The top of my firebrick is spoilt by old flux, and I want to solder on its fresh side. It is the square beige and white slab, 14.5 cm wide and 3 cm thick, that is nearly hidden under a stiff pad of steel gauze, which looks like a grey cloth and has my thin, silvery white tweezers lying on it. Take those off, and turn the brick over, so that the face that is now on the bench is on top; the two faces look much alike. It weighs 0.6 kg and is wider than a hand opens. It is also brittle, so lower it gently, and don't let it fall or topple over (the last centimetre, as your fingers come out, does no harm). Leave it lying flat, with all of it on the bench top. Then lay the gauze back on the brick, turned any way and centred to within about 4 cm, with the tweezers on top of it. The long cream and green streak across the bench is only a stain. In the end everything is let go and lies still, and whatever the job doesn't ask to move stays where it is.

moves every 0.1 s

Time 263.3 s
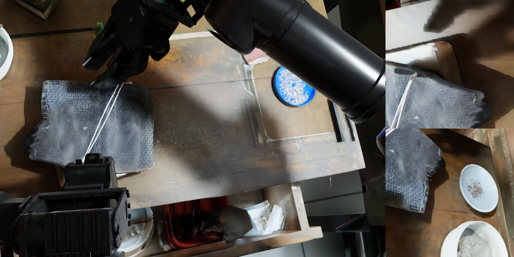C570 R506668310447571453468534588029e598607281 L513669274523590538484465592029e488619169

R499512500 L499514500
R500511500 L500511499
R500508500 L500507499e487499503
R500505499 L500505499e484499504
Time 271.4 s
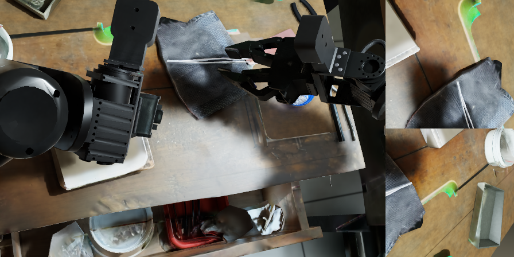C570 R556665319428563528529491595029e655609243 L521666299527591533595481474029e441599233

R484504479514486497500 L471502481520523509500
R484504481514486497500 L471502482520523509500
R483504482514486497500e499501498 L472502481519523509500
R484503484515486497500e498502499 L472501482519523509500
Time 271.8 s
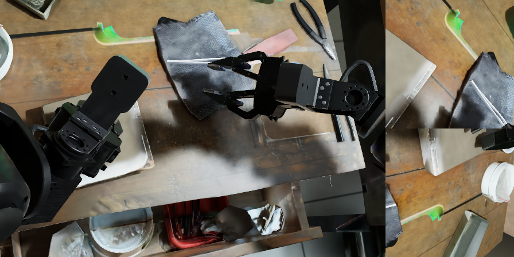C570 R549665312424560527509469595032e656608242 L509666294529581551581508441032e430590221

R483503484514486498500 L472501482519523509500
R483503484514487497500 L473502482518522509500
R484501487514488497500 L474503482518521509500
R482500486514487497505 L473502483518521509505
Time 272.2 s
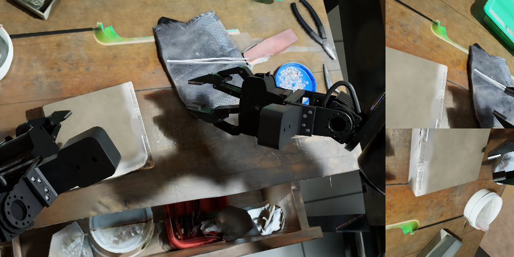C570 R543665306422557525493452588032e655609243 L500664290536570562558535427032e424579210

R482500487515486497505 L471503482518522509505
R481499487515486497500 L470503484518522509500
R481499488514487498500 L470504485518521510500
R485499491510490499500 L477503490513515507500
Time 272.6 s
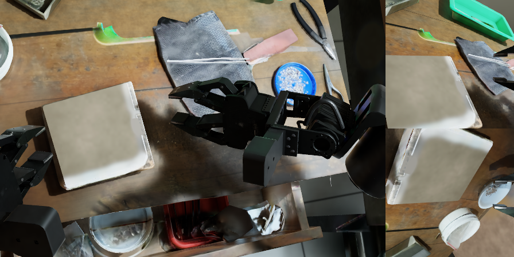C570 R535665300419555521474434571036e653609247 L489664284550556566524564427036e421571202

R490500494507494499500 L483502493508509505500
R495499498504497499500 L491501497504504502500
R497500499 L495502498
R499499500
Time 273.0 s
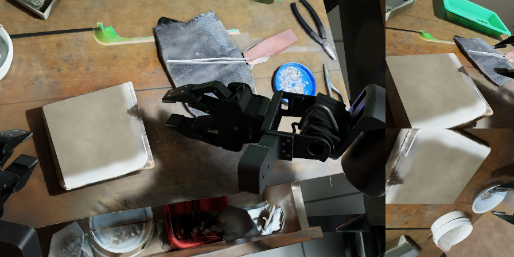C570 R534664299418554520471431566036e652609248 L486664283552554566518569429036e421570201

hold
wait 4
R499502501504498499500 L500501501503503504500
R497503502509495498500 L501502502506505507500
R495504504517490497500 L503503505512508513500
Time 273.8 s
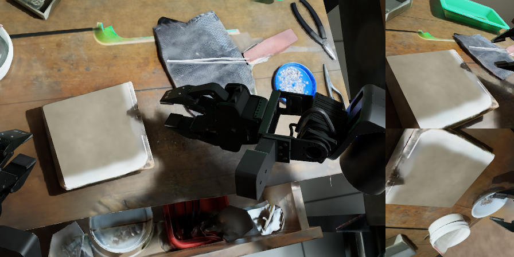C570 R533665299418554521465425557036e652609249 L485665283551554567508574434036e421570201

R493504506524486496500 L506504506517512518500
R492506505526484495500 L508505505518513519500
R491506502527484495500 L509506504518513519500
R491509500523486495500 L510510503515512517500
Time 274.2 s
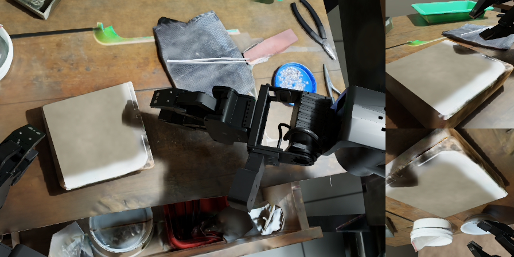C570 R530668300417551522452414517036e649609254 L488667285549551571474586456036e422574203

R491513498519488496500 L511514501512510515500
R491516498513492497500 L509518501508507510500
R492519496507495498500 L509520501504504506500
R490512495503497500500 L509513503502502503500
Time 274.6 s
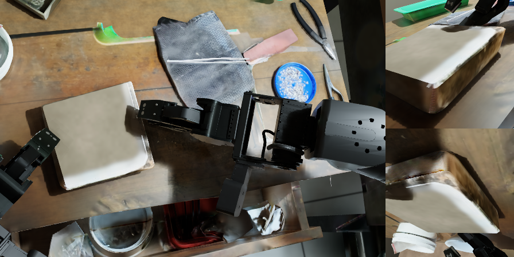C570 R526674299416550522448415497036e646611256 L492674286549550572459585468036e424581205

R490506495 L511506503
R489499494 L511499503501501499500
R489496494500499502500 L513496502501501498500
R487493490499498503500 L516493501501502497500
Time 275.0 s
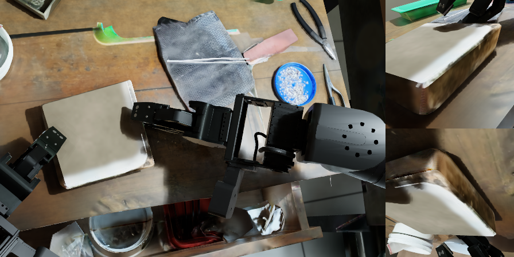C570 R524675299416550523448415496038e644612256 L494675287548550572459585468037e425583206

R485491487499497504500 L521491501501503496500
R485485487498497504500 L522485501501503496500
R484479486498497504500 L522480501501503496500
R486472488491497502500 L523473502494504493500
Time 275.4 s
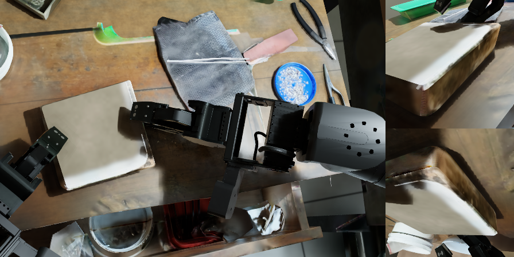C570 R524673298418552521446416499040e644612257 L494674286548553570459584464040e424581206

R488468490484498500500 L523469506488506490500
R489466494480499498500 L523465512484507488500
R490469493477499497500 L522466513481507488500
R490472494475499498500 L521469514480507489500
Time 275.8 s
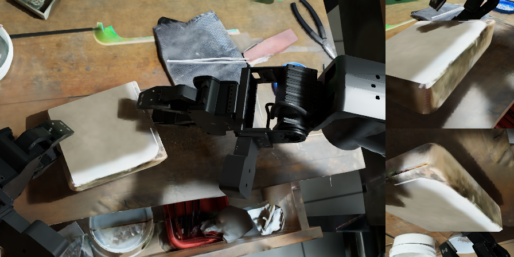C570 R526667299425566506438426526040e644610262 L497667286558566548466573441040e423576209

R489474494475499498500 L518472514480506489500
R490478494475500498500e483504510 L519476514480505489500
R490480494475500498500e482505509 L518478514479505490508e508516522
R490483495475501498500 L518481514479505490500e511520525
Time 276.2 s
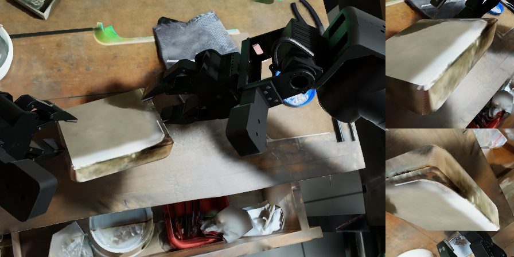C570 R528663299432572483432448551040e638610266 L498663288567572520470551419041e424579217

R491484496475501498500 L518483514479504489500
R492486496474501499500 L518486512478504490500
R492488497475502499500 L517488512478504491500
R492492496474502498500 L518492511477504491500
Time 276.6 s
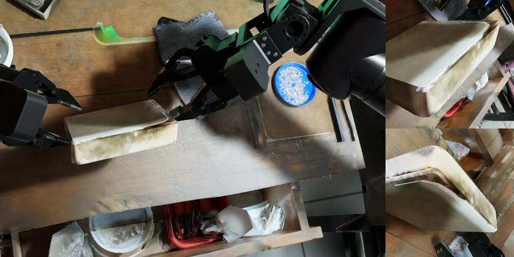C570 R531662299438567460431477568040e632610270 L500662290574567491470521407041e430586227

R492494496473502498500 L518495510476503491500
R492498497474502498500 L518500509477503491500
R492502497475502499500 L518504509478503492500
R491501497482502500500 L517503508484502494500
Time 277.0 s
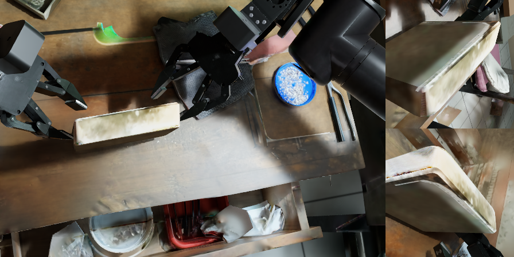C570 R533665298441555441432506573040e624611273 L501664291578554468467493406041e439593238

R489499498488502501500 L515501508490501495500
R487494497494500503500 L513496507496500496500
R487492497498500504500 L514494506500500497500
R487490497500500504500 L514492505501500496500
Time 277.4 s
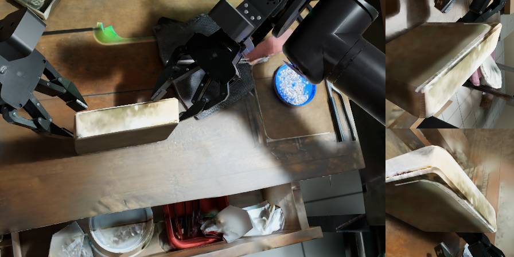C570 R533667298441551437434516573040e621612274 L502667291578550463466484407041e443596242

R487490497500500504500 L514492505502500496500
R487490498500500504500 L514492505502500496500
R487491498500500504500 L515492505502500496500
R488491498500500504500 L515492505502500496500
R488491498500500504500 L514492505502500496500
R487492498500500504500 L514493505502500496500
R487493498500500504500 L514494505502500496500
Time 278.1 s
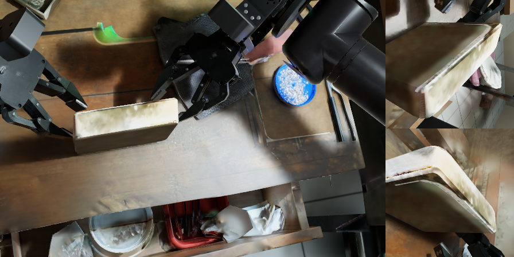C570 R533667298441550437434516573040e621612274 L502667291578550463466484407041e443596242

R487496498500500504500 L514497505502500496500
R488498498500500504500 L514500505502500496500
R489499498500500503500 L513500505501500497500
R490498498 L511498504
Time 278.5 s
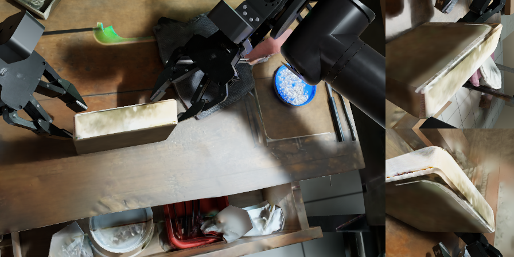C570 R533669298441550436434515573041e620612274 L502668292579549463466484407041e445598243

R492499498500500502508 L508498503501499498500
R495501498 L506500502501499499500
R496502498500501500500 L504501501
R498503498 L502502501500499500500
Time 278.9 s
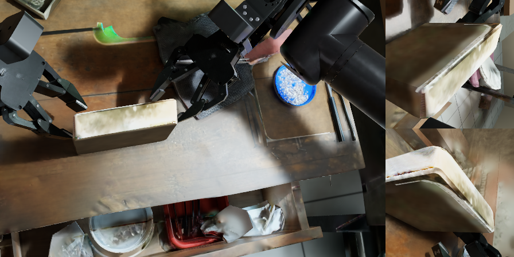C570 R533669298441550436434515573042e620612274 L502669292579549463467485407042e445598243

R499503498 L501502501
R500503498 L500500501
R501503498 L500500500
R501503499e504497502
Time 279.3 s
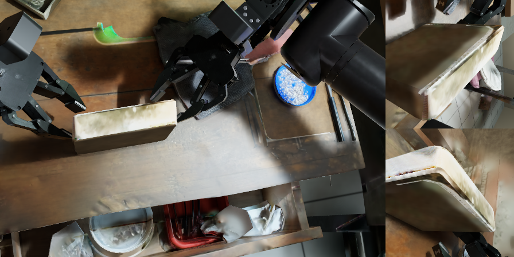C570 R533669298440550437434515574040e620612274 L501669292579549464467484407040e445598243

R502502499e504497503 L500500500
R503502499 L499499500
R504500501 L497499500
R505500502 L495500499
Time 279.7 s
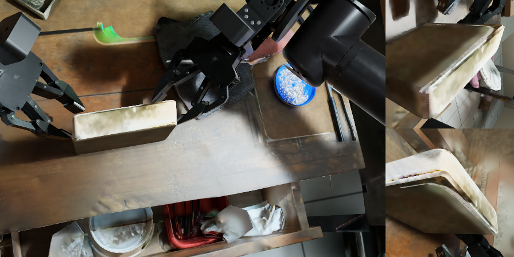C570 R534670298441550437434515574039e621611275 L501669291579549464467484407039e445598242

R509499501502505498500 L491499498502495503500
R513499501505510496500 L488498497504490506500
R514499497509517493500 L488497492506484509500
R513498493511523492500 L493497489508479511500
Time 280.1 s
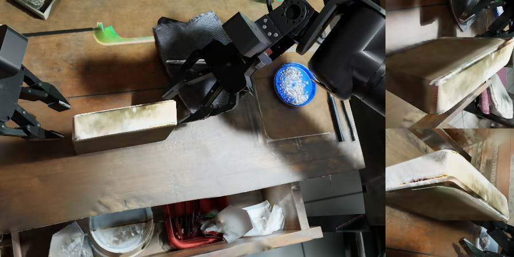C570 R538669299434560455451511587039e635610269 L496669291579560485489489401039e434590232

R511496488512524492500 L496496485508477512500
R510497486512523491500 L500495483508477512500
R505498485511524496500 L503496483508477507500
R502499485510525501500 L506497484509477503500
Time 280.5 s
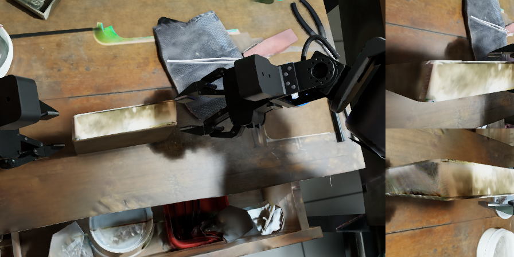C570 R540668297429570489482498598039e649608257 L495668288570570517522502402039e424579216

R501503483508525504500 L508501485509476499500
R498503483508524506500e505511446 L510502485510476497500
R496505484508525507500e497514443 L511504486510476496500
R493505484507526508500 L513505487509476496500
